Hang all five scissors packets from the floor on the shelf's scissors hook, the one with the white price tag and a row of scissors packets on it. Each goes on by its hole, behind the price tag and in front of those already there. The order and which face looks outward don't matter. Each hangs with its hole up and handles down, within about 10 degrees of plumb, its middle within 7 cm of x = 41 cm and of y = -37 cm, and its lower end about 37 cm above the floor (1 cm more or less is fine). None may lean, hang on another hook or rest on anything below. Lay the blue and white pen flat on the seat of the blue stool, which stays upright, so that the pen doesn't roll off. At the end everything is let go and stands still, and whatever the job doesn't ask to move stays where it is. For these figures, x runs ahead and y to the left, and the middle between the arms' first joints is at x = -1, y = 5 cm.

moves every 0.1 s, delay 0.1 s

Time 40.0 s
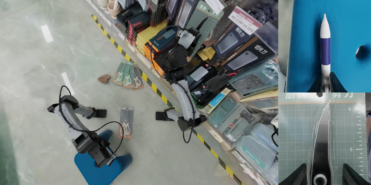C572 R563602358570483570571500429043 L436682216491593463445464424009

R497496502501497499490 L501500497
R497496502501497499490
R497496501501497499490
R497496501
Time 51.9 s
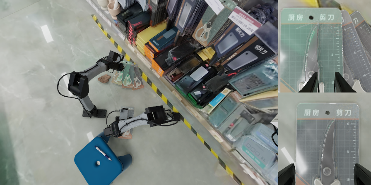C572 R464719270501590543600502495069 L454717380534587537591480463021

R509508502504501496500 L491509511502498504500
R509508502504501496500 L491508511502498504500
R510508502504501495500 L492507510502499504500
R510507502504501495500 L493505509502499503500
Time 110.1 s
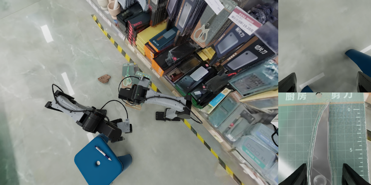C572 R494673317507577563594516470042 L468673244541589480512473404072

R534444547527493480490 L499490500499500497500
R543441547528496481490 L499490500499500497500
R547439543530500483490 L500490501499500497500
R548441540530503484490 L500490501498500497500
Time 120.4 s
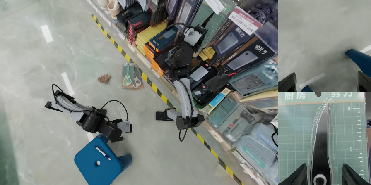C572 R570598361568473569571501430042 L468673244541589480512473404072

R500506503497500500490 L500490501499500497500
R500506502497500500490 L500490501498500497500
R500506502497500500490 L500490501498500497500
R500506502497500500490 L499490500499500497500
R500506502497500500490 L499490500499500497500
R500506502497500500490 L499490500499500497500
R500505502 L500490501498500497500
R500505502 L500490501498500497500
R500504502 L500490501499500497500
R499504502 L499490500499500497500
R500504502 L499490500499500497500
R500504502 L500490500498500497500
R499504502 L500490501498500497500
R499504501 L500490501499500497500
R499504501 L499490500499500497500
R499504502 L499490500499500497500
R500504502 L500490501499500497500
R499504501 L500490501498500497500
R499504501 L500490501498500497500
R499504502 L499490500499500497500
R499504502 L499490500499500497500
R499504501 L499490500499500497500
R499504501 L500490501498500497500
R499504501 L500490501498500497500
R499504501 L500490501499500497500
R500504501 L499490500499500497500
R499504501 L499490500499500497500
R499504501 L500490501499500497500
R500504501 L500490501498500497500
R500504501 L500490501498500497500
R499504501 L499490500499500497500
R499503501 L499490500499500497500
R500504501 L499490500499500497500
R500503501 L500490501498500497500
R499505502497500500490 L500490501498500497500
R499506503496501499490 L500490501499500497500
R499508503495500499490 L499490500499500497500
R499509504494500499490 L499490500499500497500
R499509504494500499490 L499490500499500497500
R500503501 L500490501498500497500
R498499498 L500490501498500497500
R497499498 L500490501499500497500
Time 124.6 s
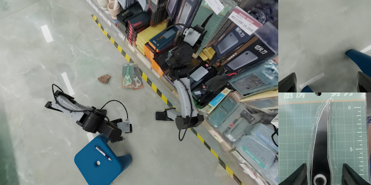C572 R571601363568477569571496429042 L468673244540589480512473404072

R497499498 L499490500499500497500
R497499498 L499490500499500497500
R498498498 L500490501498500497500
R497498498 L500490501498500497500
R497498498 L500490500499500497500
R497498498 L499490500499500497500
R498498498 L499490500499500497500
R498498498 L500490501498500497500
R497498498 L500490501498500497500
R501501503504501500490 L500490501499500497500
R506504509507502500490 L499490500499500497500
R512506516509503498490 L499490500499500497500
R515504517510503497490 L500490501499500497500
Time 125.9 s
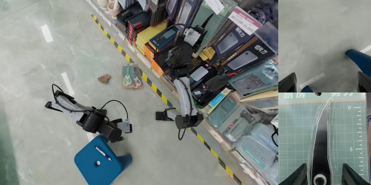C572 R573602364569475568570498428042 L468673244540589480512473404072

R514501515509502496490 L500490501498500497500
R512500512507502495490 L500490501498500497500
R510500509506502495490 L499490500499500497500
R508500507505502495490 L499490500499500497500
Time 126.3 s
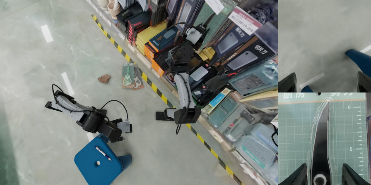C572 R578604369569467564568502427042 L468673244540589480512473404072

R507499506504503496490 L499490500499500497500
R506499505504503496490 L500490501498500497500
R506500505503503496490 L500490501498500497500
R506500505503502496490 L500490501498500497500
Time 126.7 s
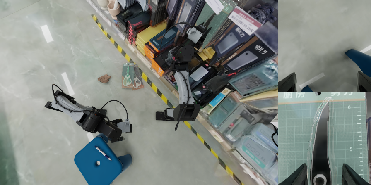C572 R580604372569462561567502426042 L468673244540589480512473404072

R505500505502502496490 L499490500499500497500
R502500503502502497490 L499490500499500497500
L499490500499500497500
L500490501498500497500
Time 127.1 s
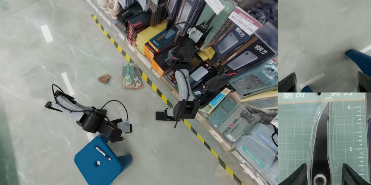C572 R582604373569459559566502425042 L468673244540589480512473404072

L500490501498500497500
L500490500498500497500
L499490500499501497500
L499490500499500497500
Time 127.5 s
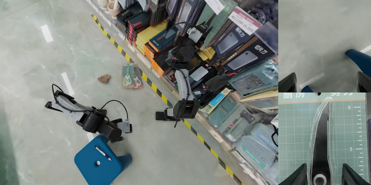C572 R582604373569458559565502424042 L468673244540589480512473404072

L499490500499500497500
L500490501499500497500
L500490501498500497500
L500490501498500497500
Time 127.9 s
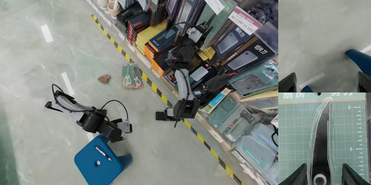C572 R582604373569458558565501424042 L468673244540589480512473404072

L499490500498500497500
L499490500499500497500
R500499499500500500531 L499491500499500497500
R500499499500500500531 L500490501499500497500
R500499499500500500527 L500490501498500497500
R499495498 L500491501498500497500
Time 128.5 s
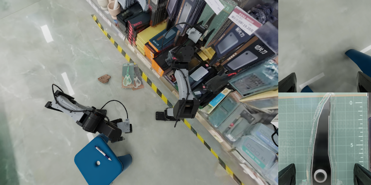C572 R583606374570459559564500423069 L468673244540589480512473404072

R499491496503499500500 L499490500499500497500
R499490495503499500500 L499490500499500497500
R499490495503499500500 L499490500499500497500
R484494484503498500500 L500490501498500497500
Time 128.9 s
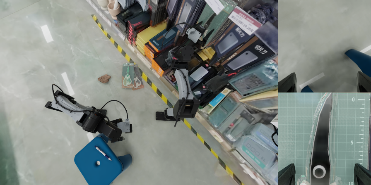C572 R583607374570460559564499423069 L468673244540589480512473404072

R468497472503498501500 L500490500498500497500
R456499462500495504500 L500490500498500497500
R456488451501494507500 L499490500499501497500
R462483447499492512500 L500490500499500497500
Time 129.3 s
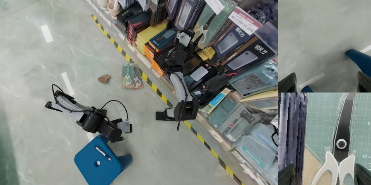C572 R570614373567466566569493428069 L468673244540589480512473404072

R465491452494491514500 L500491500499500497500
R462505463487489515500 L500490501499500497500
R458514472484488514500 L500490501498500497500
R456517478484489512500 L500490501498500497500
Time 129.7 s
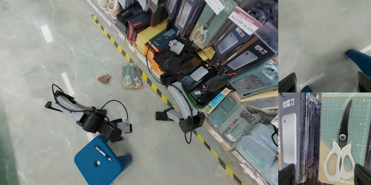C572 R554613360560479577578495438069 L468673244540589480512473404072

R457518479485490510500 L499491500499500497500
R458522486485491508500 L499490500499500497500
R458526494485492505500 L500490500499500497500
R457534505484494503500 L500490501498500497500
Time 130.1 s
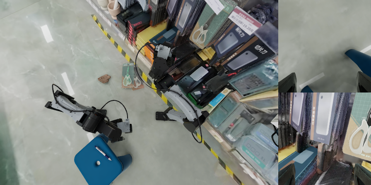C572 R535622357548499588587488453070 L468673244540589480512473404072

R456542510483495501500 L500490501498500497500
R458543510484496502500 L500491500499500497500
R460541508485497504500 L499490500499501497500
R460539506486497506500 L499490500499500497500
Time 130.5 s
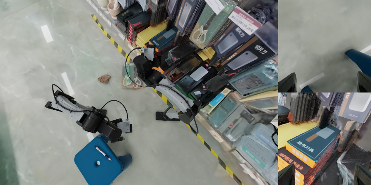C572 R517639362541516590589473464070 L468673244540589480512473404072

R457539505485497507500 L500490501498500497500
R455540505484496509500 L500490501498500497500
R454540505483496510500 L500490501499500497500
R455542505482497511500 L499490500499500497500
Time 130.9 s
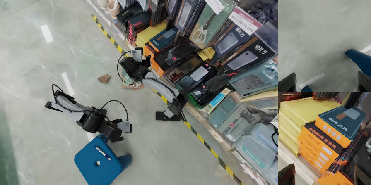C572 R502655365538533587590466474070 L468673244540589480512473404072

R454542506481498512500 L499490500499500497500
R455545507480498513500 L500490501498500497500
R456547508479498513500 L500490501498500497500
R458549508478498513500 L499490500498500497500
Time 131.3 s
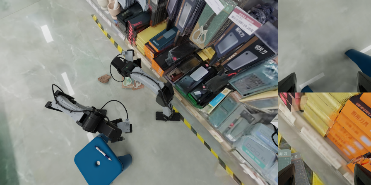C572 R486672369532553579593467484070 L468673244540589480512473404072

R459550509478499513500 L499490500499501497500
R463553510478499513500 L499490500499500497500
R466555511477500513500 L500490501499500497500
R474554511480500513500 L500490501499500497500
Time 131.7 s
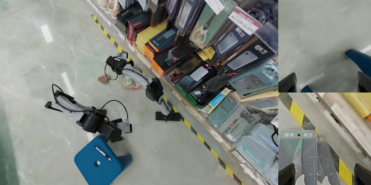C572 R472692372524572565596472496070 L468673244540589480512473404072

R478551511482501513500 L500490501498500497500
R484545506487501511500 L499491500498500497500
R484539506493501510500 L499491500499500497500
R488534505497501509500 L499490500499501497500
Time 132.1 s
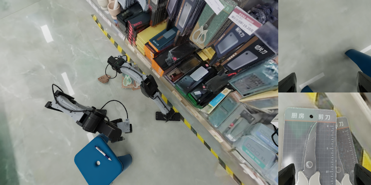C572 R467711374519585549597477501070 L468673244540589480512473404072

R491535506500502507500 L500490501499500497500
R492522508502502507500 L500490501498500497500
R492506510504503507500 L500490501498500497500
R492497511504503507500 L500490500499500497500
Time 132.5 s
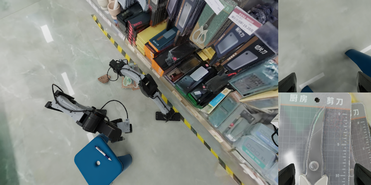C572 R466722373518587545598479503070 L468673244540589480512473404072

R494495510503503506500 L499491500499500497500
R496496508503503505500 L499490500499500497500
R496496508502503505500 L500490501498500497500
R497496507502503505500 L500490501498500497500
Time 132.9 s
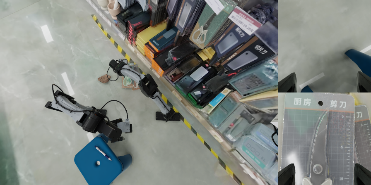C572 R465722373516587547598480503070 L468673244540589480512473404072

R497496507502503504500 L499490500499500497500
R498496507502503504500 L499490500499501497500
R498496507502503504500 L500490500499500497500
R498496507502503504500 L500490501498500497500
R498496507502503504500 L500490501498500497500
R498496507502503504500 L500491501499500497500
R498496506502503504500 L499490500499500497500
R498496505502502503500 L499490500499500497500
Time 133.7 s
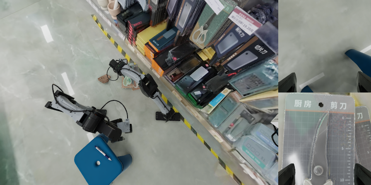C572 R465722374515587547598482502070 L468673244540589480512473404072

R497496503 L500490501498500497500
R497497502 L500490501498500497500
R497497502 L499490500499500497500
R498497502 L499491500499501497500
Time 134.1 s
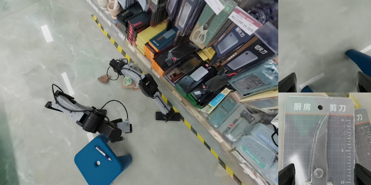C572 R465722375515587547599483501070 L468673244540589480512473404072

R498497501 L499490500499500497500
R498497501 L500490501498500497500
R498497501 L500490501498500497500
R498497501 L500490501499500497500
R498497501 L499490500499501497500
R498497501 L499490500499500497500
R498497501 L500490500499500497500
R498497501 L500490501498500497500
R499505501 L500490501498500497500
R500511500501501502500 L499490500499500497500
R501515499 L499491500499501497500
R502512498 L500490500499500497500
R500505501502501503500 L500490501498500497500
